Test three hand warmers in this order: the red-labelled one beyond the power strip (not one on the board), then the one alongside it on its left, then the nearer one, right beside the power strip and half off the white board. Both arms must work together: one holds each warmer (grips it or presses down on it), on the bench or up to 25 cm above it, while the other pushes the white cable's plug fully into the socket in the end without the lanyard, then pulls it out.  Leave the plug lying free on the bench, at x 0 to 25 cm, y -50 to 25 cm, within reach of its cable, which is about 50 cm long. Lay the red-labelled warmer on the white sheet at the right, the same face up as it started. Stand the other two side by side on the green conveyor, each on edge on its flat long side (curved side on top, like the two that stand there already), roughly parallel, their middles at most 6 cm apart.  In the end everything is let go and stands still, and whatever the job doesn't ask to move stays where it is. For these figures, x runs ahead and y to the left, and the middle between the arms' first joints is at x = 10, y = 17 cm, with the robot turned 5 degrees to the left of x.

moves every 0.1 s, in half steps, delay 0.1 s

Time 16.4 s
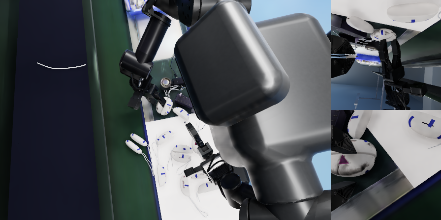C571 R495757346536592484416540537052e508637397 L528729311454516587485402511006e597651219

R500502498500500500460
R496502501502500502460
R496502501501500504460
R496504501502500502460
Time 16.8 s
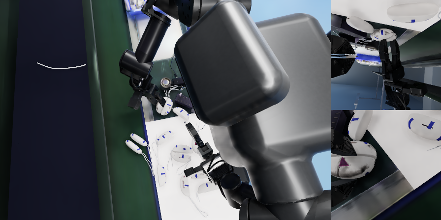C571 R495756346537591484416541537043e508637397 L528729311454516587485402511006e597651219

R498504502502498502460
R496504501
R496504501
R496504501
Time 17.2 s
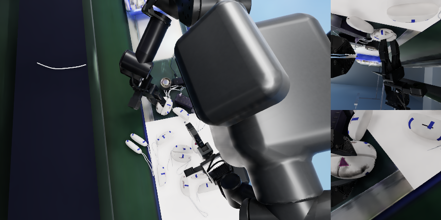C571 R495756346537592484416540537043e508636397 L528729311454516587485402511006e597651219

R496504501
R496504501
R496504501
R496504501
R496504501
R496504501
R496504501
R496504501
R496504501
R496504501
R493478503
R491454505
R497444493496490501490
R505448485493480503490
R521458471491458505490
